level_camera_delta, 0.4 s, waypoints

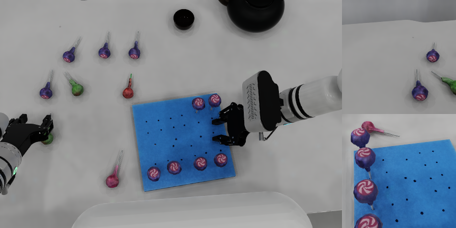R 102 750 223, -59 81 1, 1 -1 100, 31. L -285 722 236, 3 71 70, 100 0 -4, 46. Camera 774, 0 94 33, 100 0 0

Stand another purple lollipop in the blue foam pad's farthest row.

R503503498500500499499 L500529572500500500501
